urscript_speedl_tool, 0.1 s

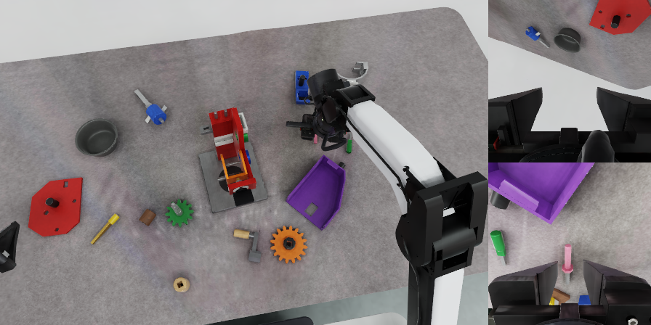R 183 707 373, 2 96 27, -100 0 10, 29. L -383 498 86, 2 60 80, -91 34 -24, 62. Camera 748, 0 92 39, 100 0 0

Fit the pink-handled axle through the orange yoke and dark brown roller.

speedl(in_tool([0.005, 0.000, 0.028, 0.00, 0.00, 0.00]), a=5) # right
rq_move(172) # right
speedl(in_tool([0.000, 0.000, 0.000, 0.00, 0.00, 0.00]), a=5) # left
rq_move(82) # left
